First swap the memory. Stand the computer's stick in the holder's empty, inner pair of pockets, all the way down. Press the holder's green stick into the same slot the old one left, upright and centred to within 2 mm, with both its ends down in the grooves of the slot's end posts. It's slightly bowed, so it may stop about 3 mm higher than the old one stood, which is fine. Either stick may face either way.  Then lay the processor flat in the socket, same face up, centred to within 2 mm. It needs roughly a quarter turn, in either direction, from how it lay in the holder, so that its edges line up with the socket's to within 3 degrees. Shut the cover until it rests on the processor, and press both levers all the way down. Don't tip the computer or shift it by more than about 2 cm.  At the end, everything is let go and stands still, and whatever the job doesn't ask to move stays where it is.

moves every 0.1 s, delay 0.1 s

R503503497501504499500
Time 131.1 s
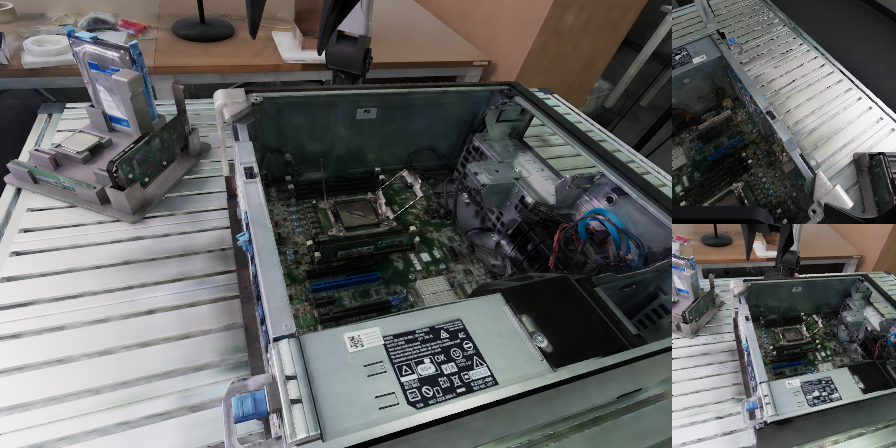C546 R490539352477568431405501532073

R507506493502508497500
R512512488504514495491
R515518483506520493492
R516524483508525492491
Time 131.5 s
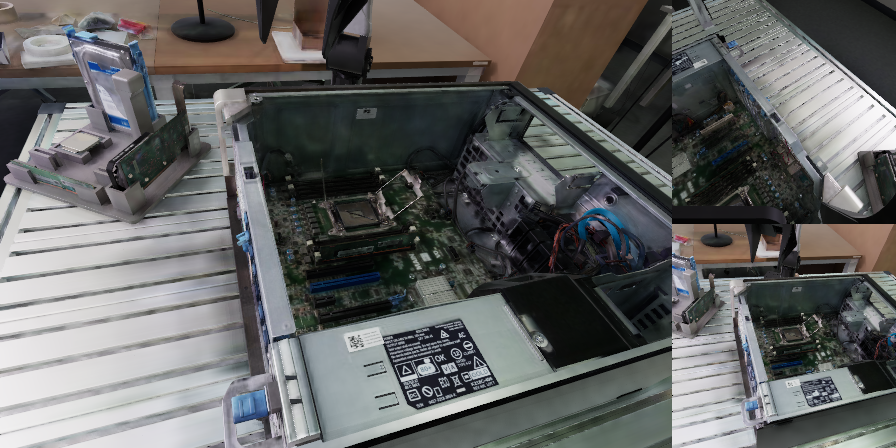C546 R494539348474569433408503539061

R515526486510528492500
R514526489510530492489
R514525490510530492500
R514526491510530492489
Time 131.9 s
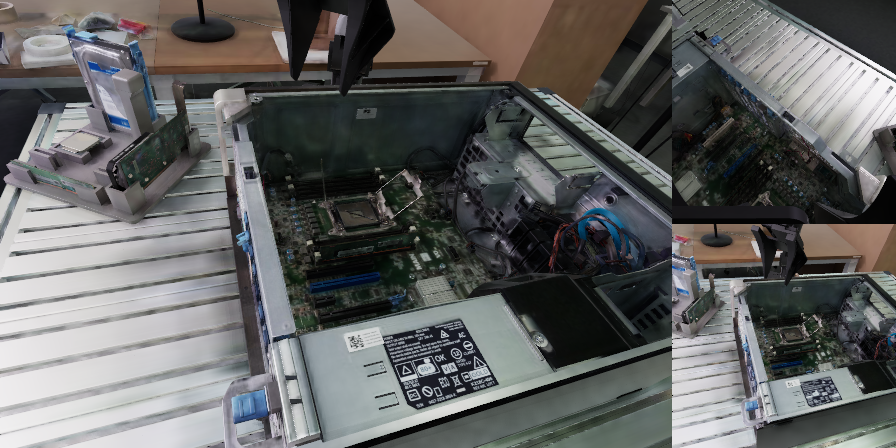C546 R501545340466576445419507559047

R515527492511530492500
R515528493511530492489
R516528494511530492500
R517531495511530492489
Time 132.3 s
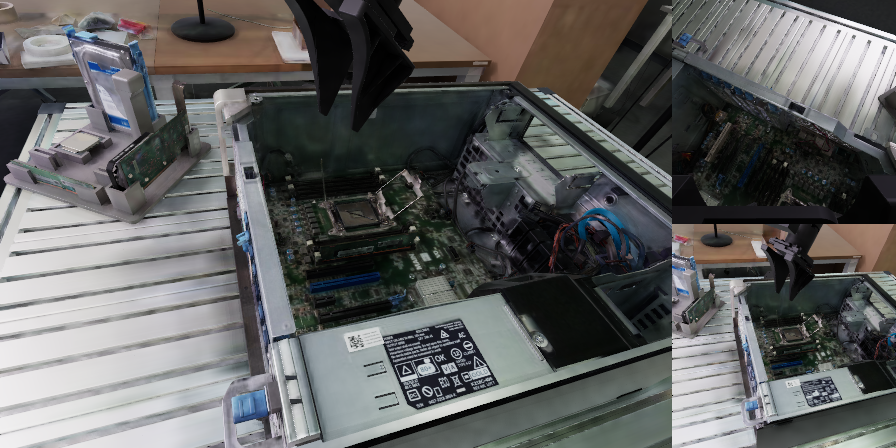C546 R507551333462583459437509577034

R519533495512529492500
R519539496512527493490
R519544497511525494500
R515540501510520496500
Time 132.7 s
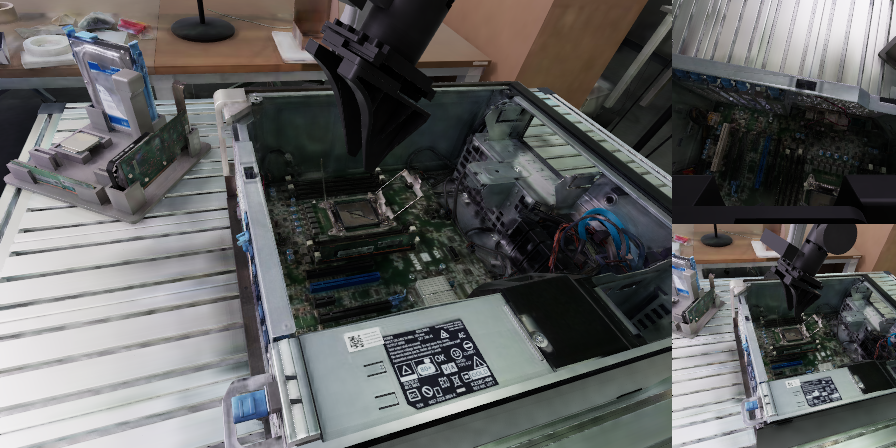C546 R514560327461589475459508591023

R512538502508515498500
R510533502506511499500
R508530501504508499500
R507529502504506500500
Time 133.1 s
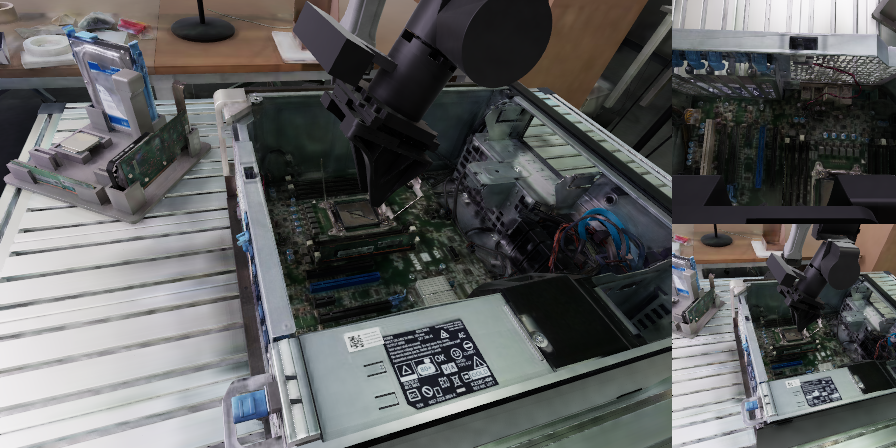C546 R517568325461591483470505595025

R506528502504505500500
R505529503505503500500
R504528503505502500500
R504527504505502501500
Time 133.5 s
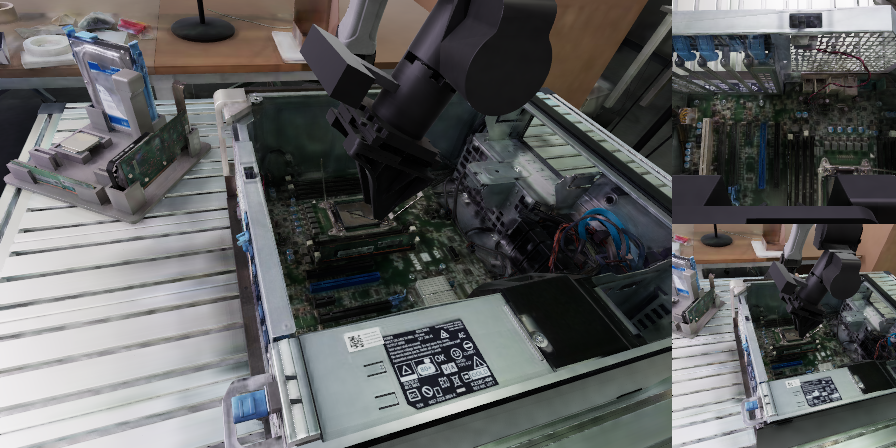C546 R518572324461591484473505596025

R504526505504501501500
R504525505504501501500
R503525505505501501500
R502520504504501501500
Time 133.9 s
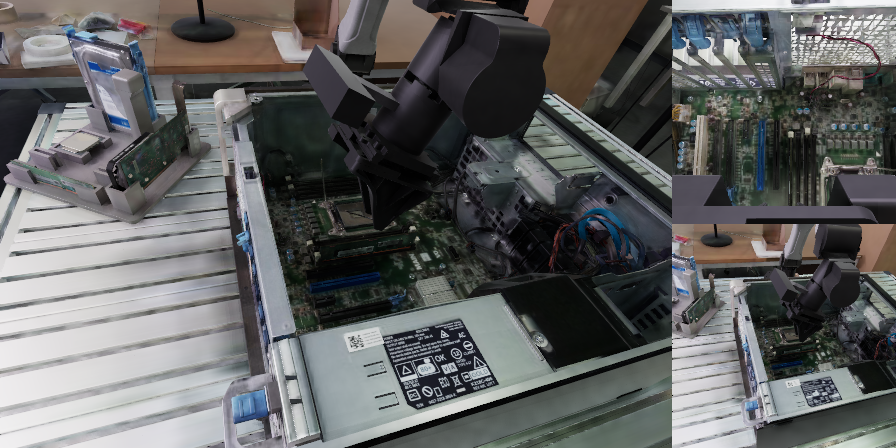C546 R519575324461591485473505596025

R501519505504501501500
R501517506504501501500
R501516507505501501500
R501515507505500501500
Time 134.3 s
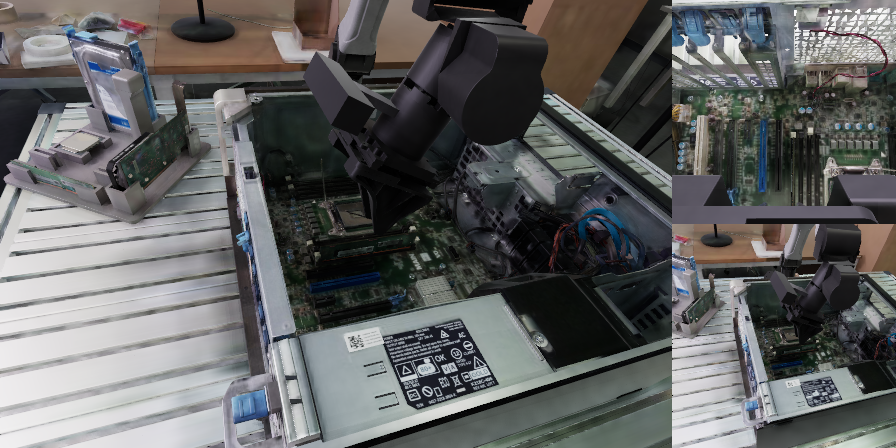C546 R519576324461591484474506596025

R501515507505500501500
R501514507505500501500
R500510505503500501500
R500505503
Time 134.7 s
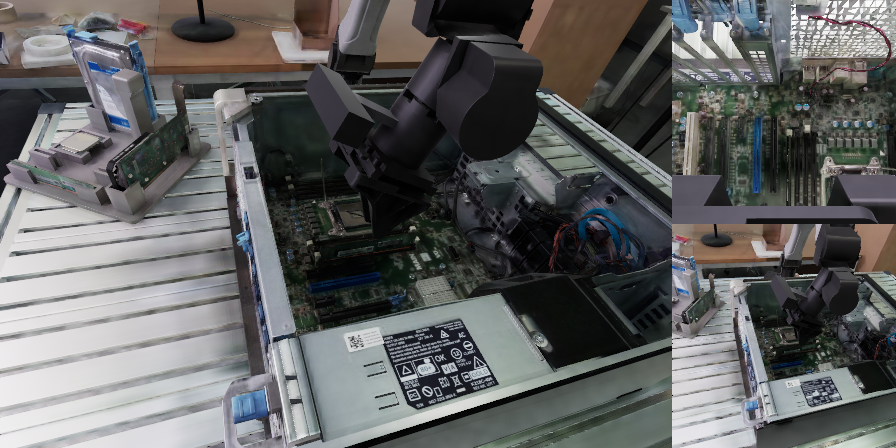C546 R520580325461591488473502596025

hold
R499497499
R499497498
R499497498
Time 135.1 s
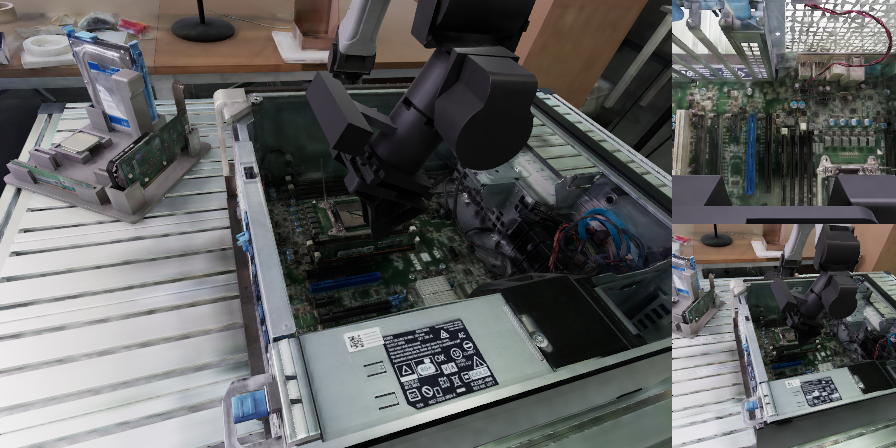C546 R520581326460591488474501596025

R499497498
R500497499
R500497499
R500497500
R500497500
R500497500
R500497500
R500497500
R500497500
R500498500
R500498500
R500498500
R500498500
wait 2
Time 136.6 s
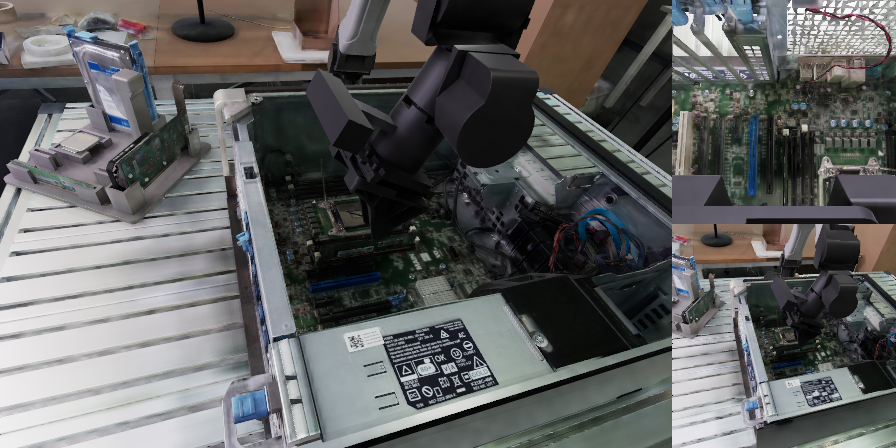C546 R520580325460591488474501596025

hold
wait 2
R499507500
R499512500501501501500
R499511500
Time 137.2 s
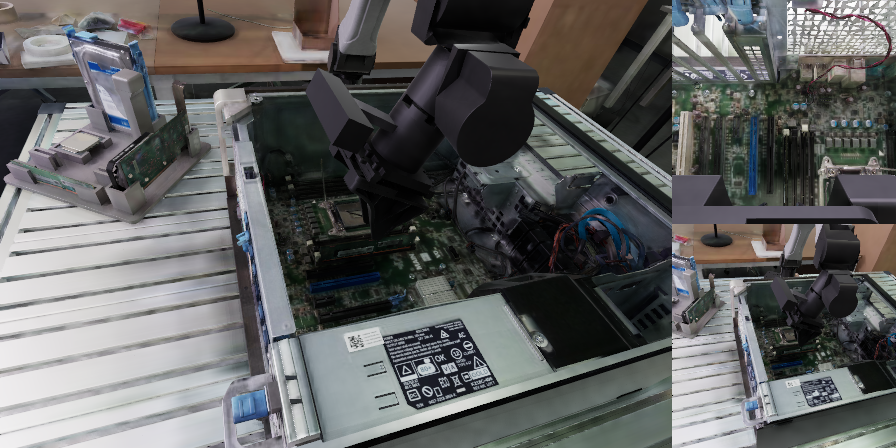C546 R520581326460591488474501596025

R499512499
R500515498
R500517499
R500516499
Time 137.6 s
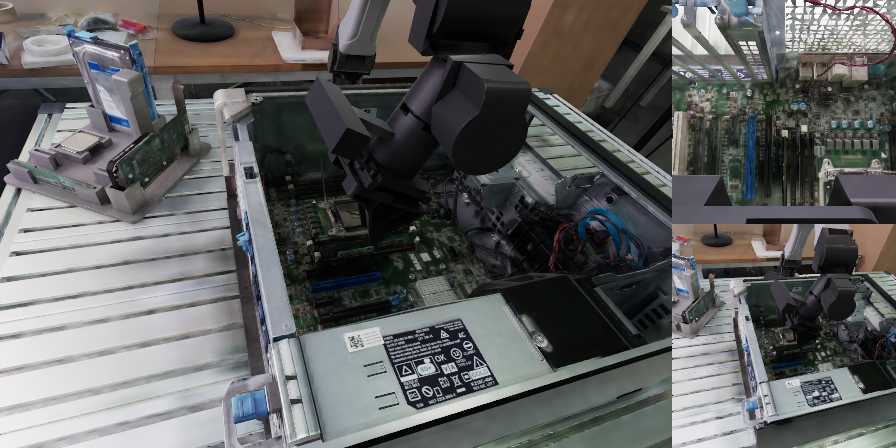C546 R519583326460591488474501596025

R500516498
R500517498
R500517499
R500517499
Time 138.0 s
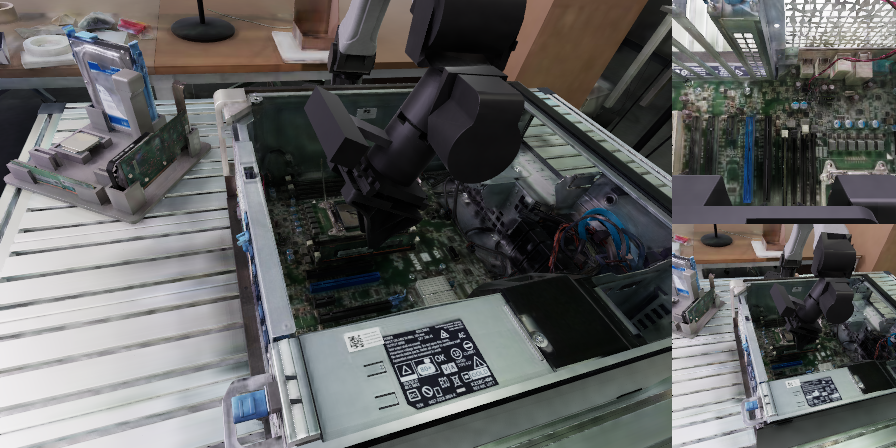C546 R519585326460591487474502596025

R500515499
R500513499
R500512500
R500512501
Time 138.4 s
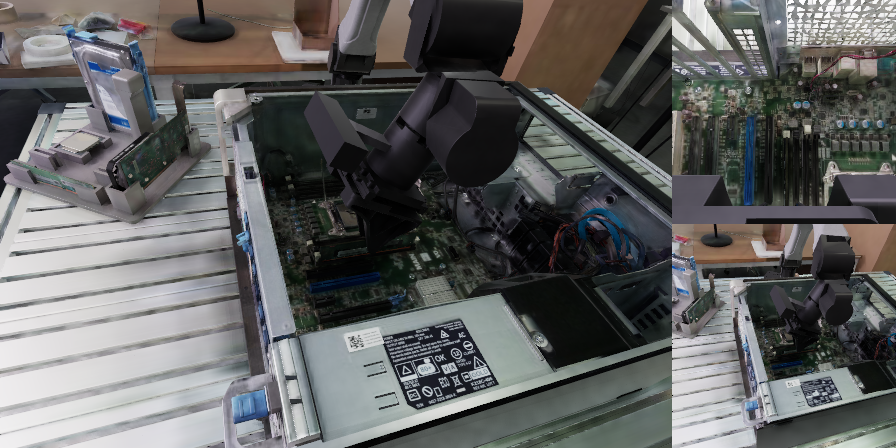C546 R519586325460591486474503596025

R500512501
R500512502
R500510502
R500505501
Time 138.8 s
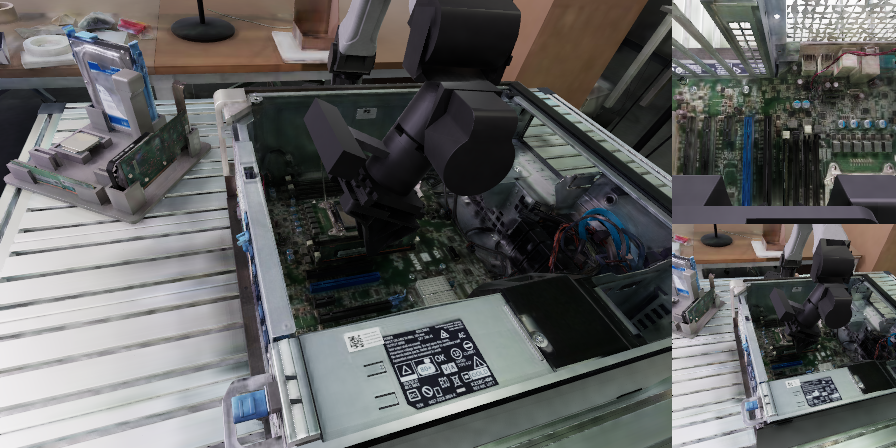C546 R519589326459591488474501597025

hold
hold
hold
R500499499499500500475
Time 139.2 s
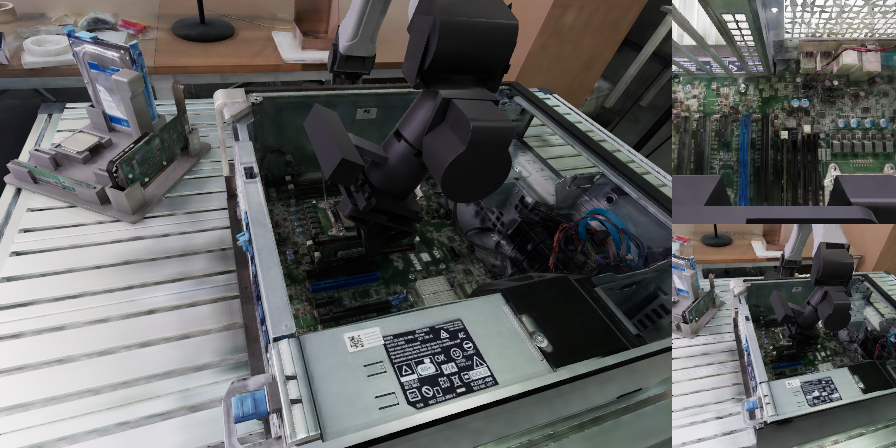C546 R519589326459591489474501597025

R500499499499500500475
R500499500500500500488
R501499498
R501499498
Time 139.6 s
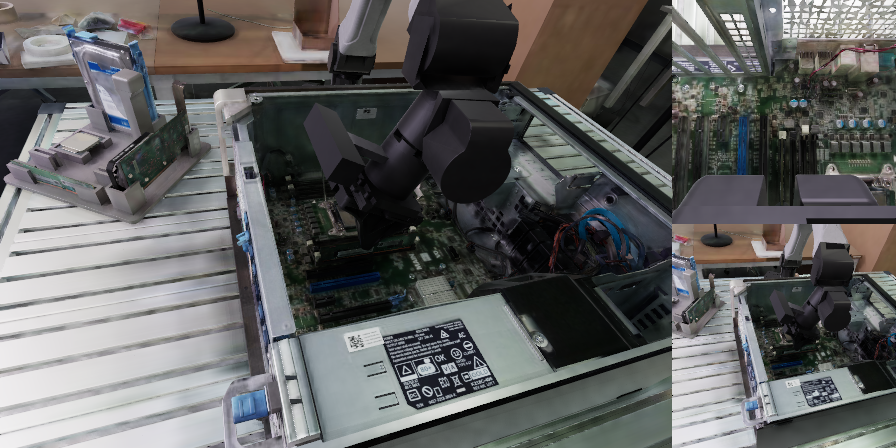C546 R519589326459591489474500597000

R501499498
R501499498
R501499498
R501494498
R500489498
R501483499
R501477499
R500471499
R500467500
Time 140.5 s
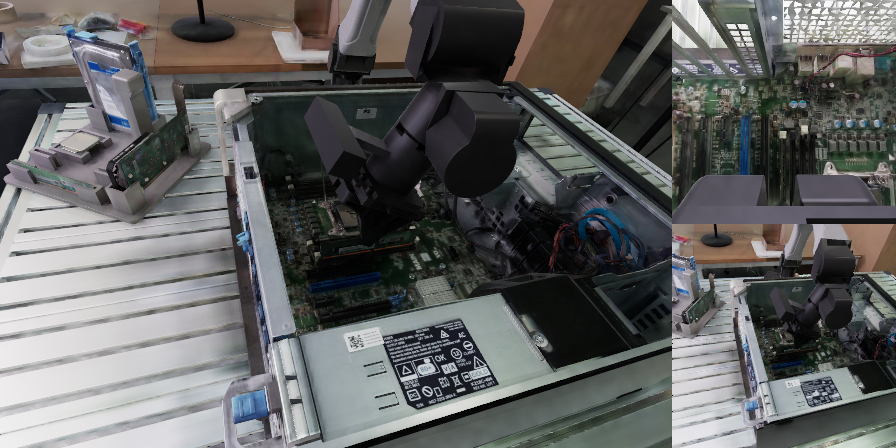C546 R519586325459591489475500597000

R500473501
R499482506
R499488508
R499489508
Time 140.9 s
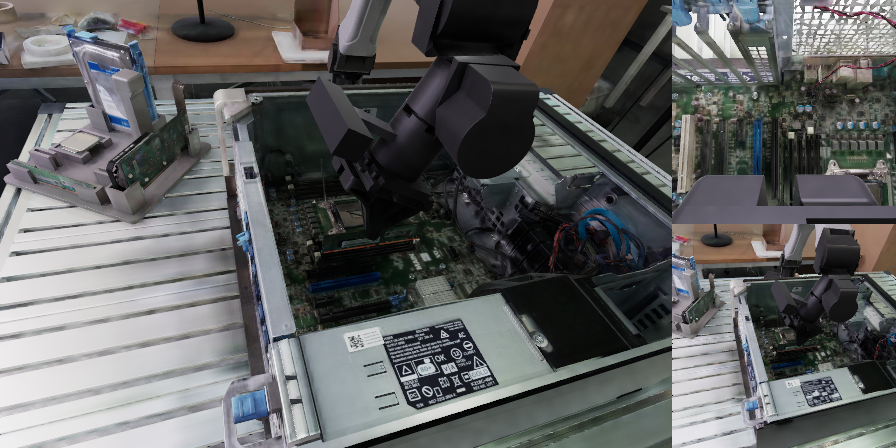C546 R519582324459590488475501597000

R499489506
R500489505
R500489503
R500489501
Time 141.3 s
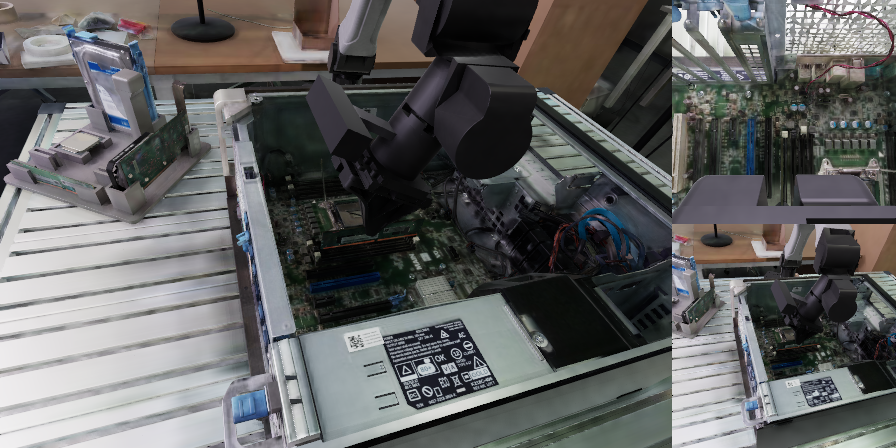C546 R519582326459591490475499597000

R500491499
R500494499
hold
R500502500
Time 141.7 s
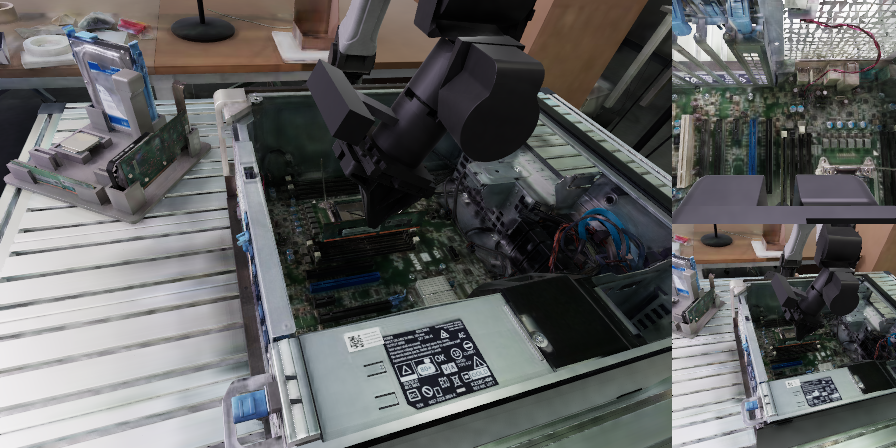C546 R519578326459590488475501597000

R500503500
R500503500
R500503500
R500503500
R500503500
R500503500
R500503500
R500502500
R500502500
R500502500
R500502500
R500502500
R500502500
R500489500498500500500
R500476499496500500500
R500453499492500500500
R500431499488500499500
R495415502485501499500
